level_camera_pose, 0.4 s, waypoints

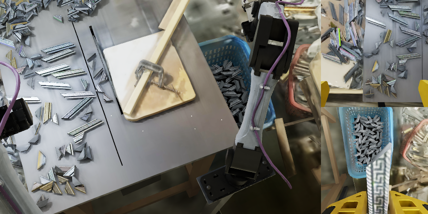R 327 1184 766, 5 96 26, 96 -12 26, 19. L -351 805 305, -18 87 46, 92 -1 38, 93. Camera 1123, 0 92 39, 100 0 0
R582796441505596526596488526019 L412701326482587546592499538093

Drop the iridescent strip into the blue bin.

R586803448507595529597487522000
